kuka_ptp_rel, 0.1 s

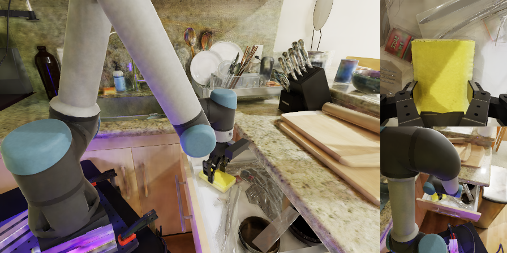R joints -217 -68 132 -154 -90 53, 421 -152 55, 0 0 -100, -100 0 0, 55. Camera -7 -453 513, 62 63 -46, 71 -70 0

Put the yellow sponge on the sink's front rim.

PTP_REL {A1 -0.02, A2 0.05, A3 -0.03, A4 -0.02, A5 0.00, A6 0.00}
GRIP(15.0)
